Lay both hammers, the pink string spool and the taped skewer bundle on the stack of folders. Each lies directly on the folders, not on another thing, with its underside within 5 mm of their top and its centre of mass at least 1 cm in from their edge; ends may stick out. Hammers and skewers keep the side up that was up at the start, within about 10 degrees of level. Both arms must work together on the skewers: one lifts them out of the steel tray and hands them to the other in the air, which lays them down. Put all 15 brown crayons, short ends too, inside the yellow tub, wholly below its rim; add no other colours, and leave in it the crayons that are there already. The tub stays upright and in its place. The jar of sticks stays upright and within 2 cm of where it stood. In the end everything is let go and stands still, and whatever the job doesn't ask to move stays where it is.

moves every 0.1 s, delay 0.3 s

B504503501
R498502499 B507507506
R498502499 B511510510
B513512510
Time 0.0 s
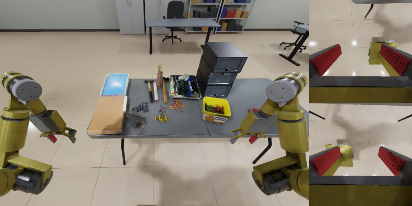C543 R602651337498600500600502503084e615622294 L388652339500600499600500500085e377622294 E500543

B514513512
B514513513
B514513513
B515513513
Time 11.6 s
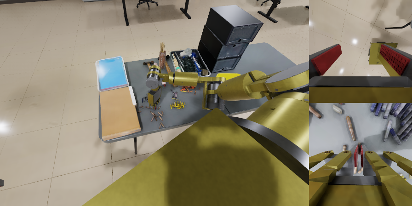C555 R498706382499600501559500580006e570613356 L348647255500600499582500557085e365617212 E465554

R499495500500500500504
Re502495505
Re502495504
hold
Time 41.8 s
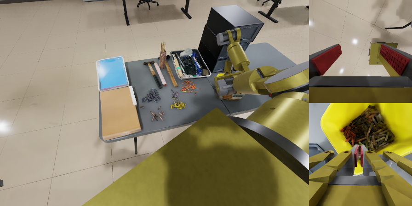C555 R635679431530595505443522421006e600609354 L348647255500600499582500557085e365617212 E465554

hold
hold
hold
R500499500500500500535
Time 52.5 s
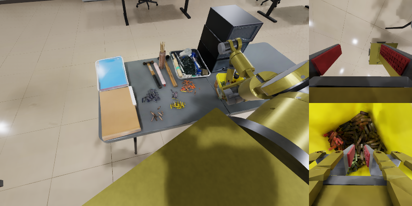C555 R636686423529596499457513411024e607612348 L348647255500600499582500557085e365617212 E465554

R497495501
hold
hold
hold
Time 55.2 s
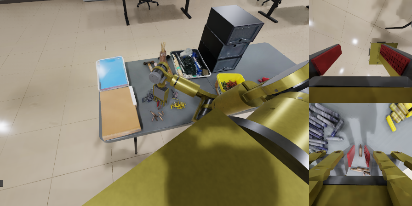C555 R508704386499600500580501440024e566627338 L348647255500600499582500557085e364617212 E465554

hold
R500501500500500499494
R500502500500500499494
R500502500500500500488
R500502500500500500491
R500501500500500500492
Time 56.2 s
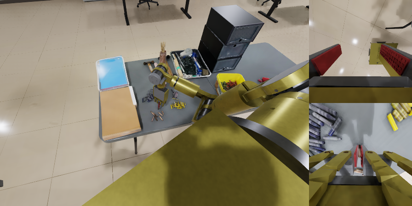C555 R508705385500600500580500440006e566628338 L348647255500600499582500557085e364617212 E465554

R499495500500500500504
hold
hold
hold
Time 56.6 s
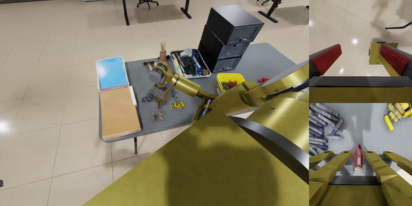C555 R508702385500600500580501440006e566627338 L348647255500600499582500557085e364617212 E465554

hold
R513499513502501498500e503498503
R549493546505505493500e511493512
R595482580508509486500e520484523
R634466597510514481500e527476531
R584476556506509489500e518485519
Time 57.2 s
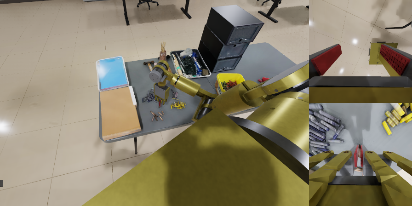C555 R513701390502600502579500439006e567626340 L348647254500600499582500557085e364617212 E465554

R596466548504511489500e520481519
R648445555503517484500e530471527
R597460533502512490500e521479518
R585461517501511493500e520481514
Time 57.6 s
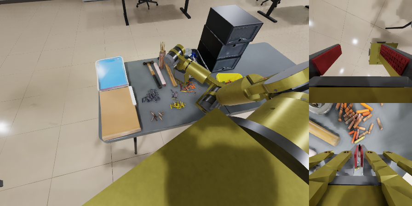C555 R557690421525596510568491427006e576619350 L348647254500600499582500557085e364617212 E465554

R614450508499515491500e526475516
R602452500499515493500e525475514
R558472495499509497500e515485508
R521490497500503499500e505494503
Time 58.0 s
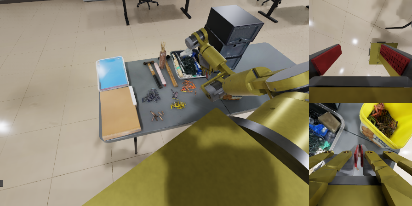C555 R605671433542591505550482415006e586610357 L348647254500600499582500557085e364617212 E465554

R504499500
R500500500
hold
hold
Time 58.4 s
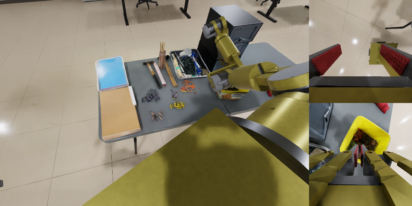C555 R627661432546589499539479411006e592604360 L348647254500600499582500557085e364617212 E465554

R508523493498501503500e508505495
R525568476497505510500e525517481
R539593460497509514500e538523470
R535569465499508510500e531516475
R519528482499505503500e515506488
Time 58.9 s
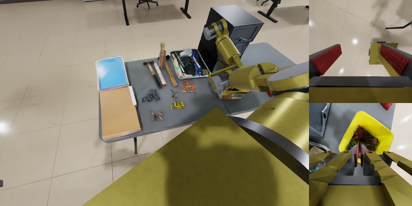C555 R629669430542591498540480411006e594605358 L348647254500600499582500558085e364617212 E465554

R504505495
hold
hold
hold
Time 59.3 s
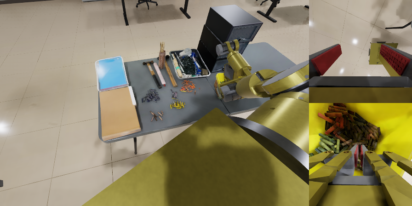C555 R640693418531595492533481408006e604611350 L348647254500600499582500557085e364617212 E465554

R500499501500500500520
R500499501500500500520
R500499500500500500516
hold
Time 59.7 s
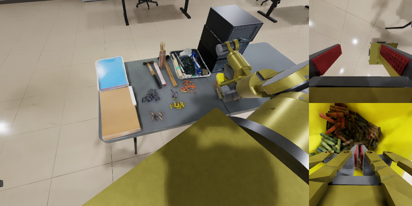C555 R640692418531595492533481408007e604611350 L348647255500600499582500557085e364617212 E465554

hold
hold
hold
R489480510499492499500e499497504
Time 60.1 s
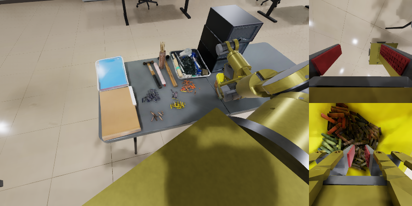C555 R640692418531595492533481408024e604611351 L348647255500600499582500557085e364617212 E465554

R464437527497474495500e495487514
R447408532495463491500e493479521
R456427523496471492500e494481518
R481468509499488496500e497491509
R496493502
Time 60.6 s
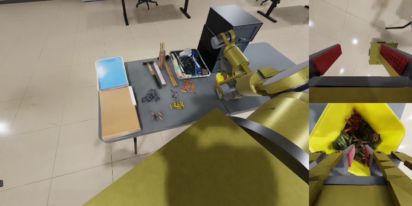C555 R630675425537593497554475420024e603608354 L348647254500600499582500557085e365617212 E465554

hold
hold
hold
R489507499498495500500e497504498
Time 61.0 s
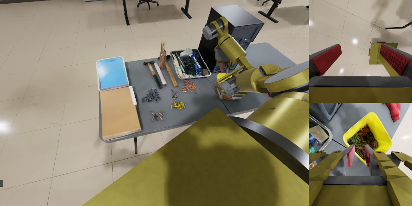C555 R622661429542591503567471432024e602604357 L348647255500600499582500557085e364617212 E465554

R457524494495484500500e488516493
R416545481491470501500e477531484
R379562460488458504500e468542474
R354568433486451509500e463547464
R414538454491472506500e478526477
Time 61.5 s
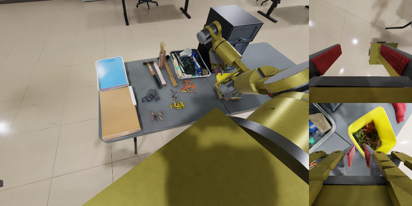C555 R609667427542591505577467445024e598608355 L348647255500600499582500557085e365617212 E465554

R413531439491473508500e477524474
R372535400487459515500e468533459
R416522428491474511500e479522471
R432509432492479511500e482516473
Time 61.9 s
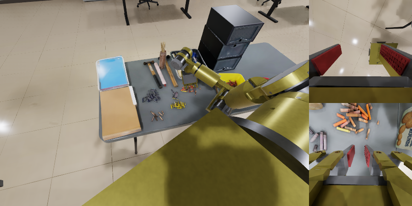C555 R561689406528595510596471501024e586624344 L348647255500600499582500557085e365617212 E465554

R421504417491475514500e479517468
R442501435493482511500e484512475
R479499475498493504500e494504490
R496499496
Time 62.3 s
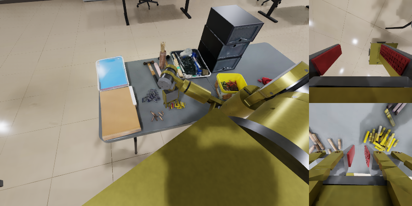C555 R522697373507600504589492545024e577632332 L348647255500600499582500557085e364617212 E465554

hold
hold
hold
R499508500500503500500e500501497
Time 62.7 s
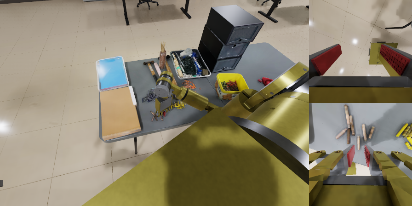C555 R511697361500600501584500555024e573635326 L348647255500600499582500557085e364617212 E465554

R499522499500508500500e501504491
R500525498499508500500e501504490
R501513498499504500500e500502495
R501503500
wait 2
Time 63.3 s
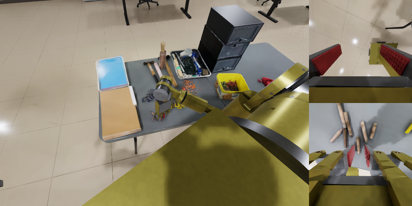C555 R511704361499600500588500548024e574636324 L348647255500600499582500557085e364617212 E465554

hold
R500501500500500500494
R500502500500500500494
R500502500500500500488
R500501500500500500491
R500500500500500500492
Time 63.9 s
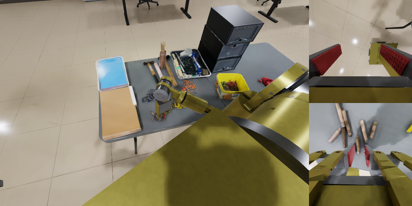C555 R511705361499600500588500547023e574637323 L348647255500600499582500557085e364617212 E465554

R500500500500500500495
R500494500500500500495
R500488500500500499495
R499489500500500500495
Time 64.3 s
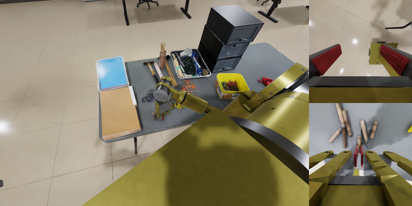C555 R511705361499600500588501547006e574637323 L348647255500600499582500557085e364617212 E465554

R499495500500500501504
hold
hold
hold
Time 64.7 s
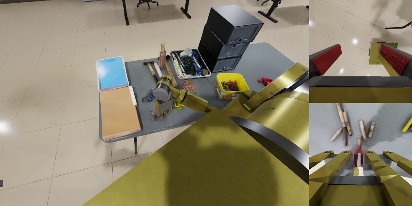C555 R511702361500600500588500547006e573636324 L348647255500600499582500557085e364617212 E465554

R509499518503504498500e501497506
R538492564509516492500e504490521
R576475615516530487500e509480539
R613450646523543486500e515469552
R572464585514527492500e511480531
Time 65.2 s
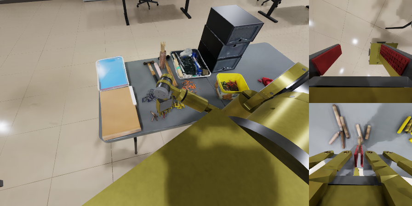C555 R515701368502600503591496541006e574635327 L348647255500600499582500557085e364617212 E465554

R587449580515531493500e512473534
R637418600521549492500e519458546
R592441562514532496500e513471530
R583446537512529498500e512471524
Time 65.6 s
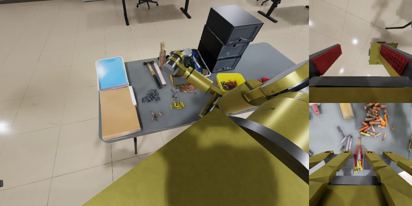C555 R553685414526594521597476489006e578625343 L348647254500600499582500557085e364617212 E465554

R614430533515541499500e518461529
R603434519514538501500e518462526
R560463505508523502500e511476514
R520486502502508501500e504490506
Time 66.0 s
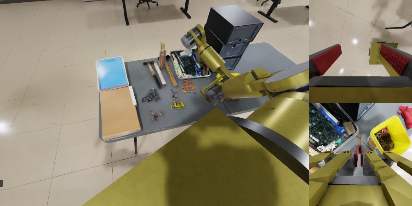C555 R599658439545587522572480434006e585612355 L348647254500600499582500557085e364617212 E465554

R504498500
hold
hold
hold
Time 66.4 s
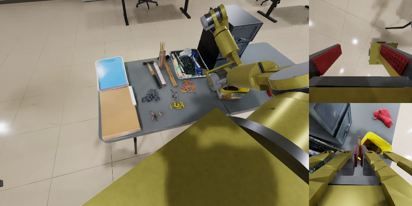C555 R622644442549585516550488414006e589602362 L348647254500600499582500557085e364617212 E465554

R505515498499501502500e504504497
R518554489496505506500e515510490
R532593473493512510500e526515484
R539605458492516513500e530515481
R540593453494517512500e529512481
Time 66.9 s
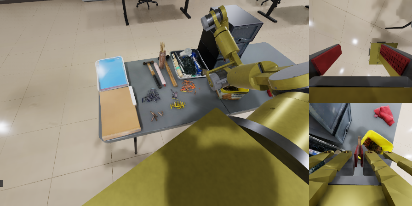C555 R622646442548586516550488414006e590602361 L348647254500600499582500557085e364617212 E465554

R528556466496513507500e519506488
R513521485498506502500e508501496
R503503497
hold
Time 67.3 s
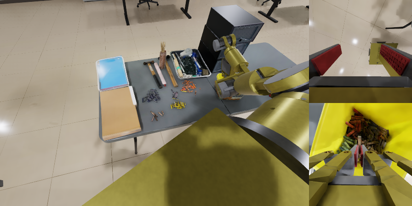C555 R638689425532595497531487406006e601609353 L348647255500600499582500557085e364617212 E465554

hold
hold
hold
R500499500500500500537
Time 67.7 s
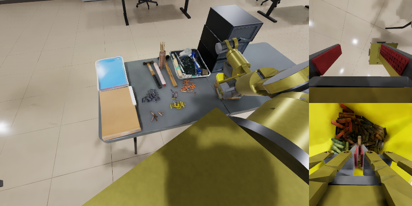C555 R639692423531595495528486405006e603609352 L348647254500600499582500557085e364617212 E465554

R500499500500500500537
R500500500500500500529
R500500500500500500510
hold
hold
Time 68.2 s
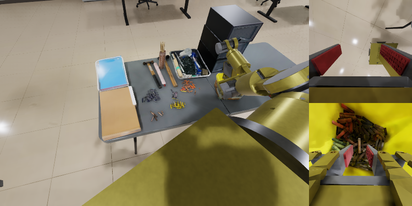C555 R639692424531595496528487405033e603609352 L348647255500600499582500557085e364617212 E465554

R491481510500496499500e500495505
R471442526500488497500e501482514
R457415532501482496500e502474520
R466431521501485496500e502478516
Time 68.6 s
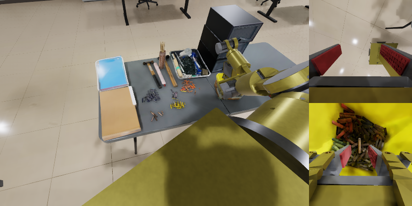C555 R639691424531595496529486405041e603608353 L348647255500600499582500557085e364617212 E465554

R486470509500493498500e500490507
R498494503
hold
hold
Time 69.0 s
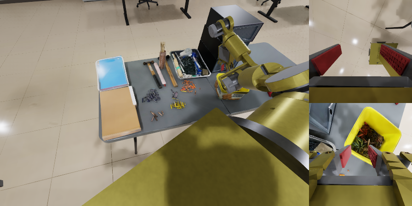C555 R625664434536593503546485412041e604601359 L348647254500600499582500557085e364617212 E465554

hold
R489506499499495500500e497505498
R457521496495482500500e488516494
R415540487491465500500e476528489
R379555470487452502500e468538481
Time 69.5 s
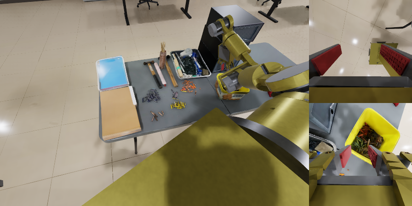C555 R624664434536593503548484414041e603601359 L348647255500600499582500557085e364617212 E465554

R351564443484443506500e462543474
R409537459491466505500e478526482
R407532442491466507500e478526477
R368536407487450512500e467533467
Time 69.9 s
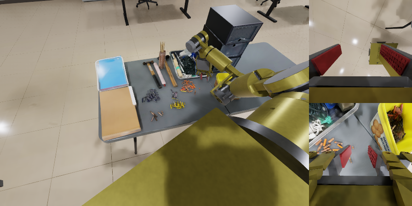C555 R583681425531595509587476458041e593612354 L348647254500600499582500557085e364617212 E465554

R416522435491469508500e478521478
R430511435493474509500e481517479
R418507420492468512500e479518474
R440503435493477509500e483513479
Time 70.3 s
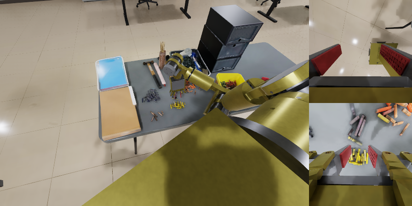C555 R538696397514599507597485518041e581625343 L348647254500600499582500557085e365617212 E465554

R478500475498492503500e493505492
R495500495
hold
hold
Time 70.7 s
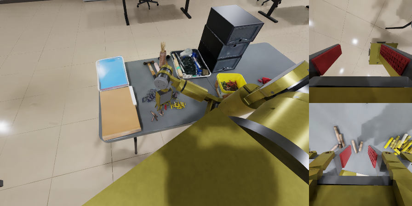C555 R512698373500600501586500551041e574630335 L348647255500600499582500557085e365617212 E465554

hold
R501507500500499500500e503500499
R501522500499496500500e505501498
R502525500499495500500e505502498
R502511499e503501499
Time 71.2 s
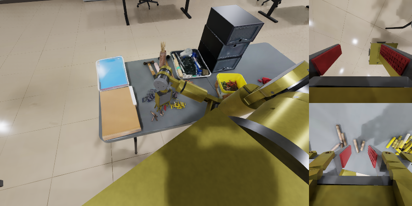C555 R511699372499600501586500552041e574631335 L348647255500600499582500557085e365617212 E465554

R501502499
hold
hold
hold
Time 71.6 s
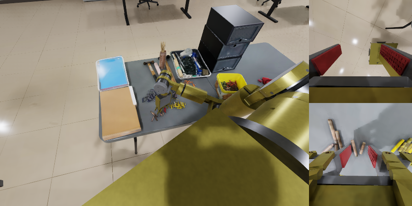C555 R512706372500600500583500555041e576631334 L348647255500600499582500557085e365617212 E465554

R500500500500500500494
R500501500500500500494
R500501500500500500488
R500499500500500500488
R500499500500500500488
R500499500500500500488
